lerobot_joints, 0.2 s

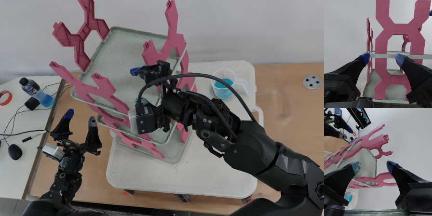R joints 67 49 -45 119 27 34 -19, 308 21 495, 46 88 -14, 43 -8 90, 66. L joints 23 -36 -4 102 -33 -12 -43, 298 217 368, 83 -25 50, -29 -96 1, 67. Camera -3 -203 993, 44 27 -86, 14 -96 -23
{"right_j1.pos": 66.7, "right_j2.pos": 48.8, "right_j3.pos": -44.8, "right_j4.pos": 119.3, "right_j5.pos": 26.8, "right_j6.pos": 34.1, "right_j7.pos": -18.8, "right_grip.pos": 70, "left_j1.pos": 22.8, "left_j2.pos": -36.2, "left_j3.pos": -4.4, "left_j4.pos": 102.3, "left_j5.pos": -33.4, "left_j6.pos": -12.1, "left_j7.pos": -43.2, "left_grip.pos": 72}

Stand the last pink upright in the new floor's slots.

{"right_j1.pos": 66.7, "right_j2.pos": 48.8, "right_j3.pos": -44.8, "right_j4.pos": 119.3, "right_j5.pos": 26.8, "right_j6.pos": 34.1, "right_j7.pos": -18.8, "right_grip.pos": 71, "left_j1.pos": 24.7, "left_j2.pos": -36.4, "left_j3.pos": -5.1, "left_j4.pos": 102.1, "left_j5.pos": -33.0, "left_j6.pos": -12.3, "left_j7.pos": -44.7, "left_grip.pos": 73}
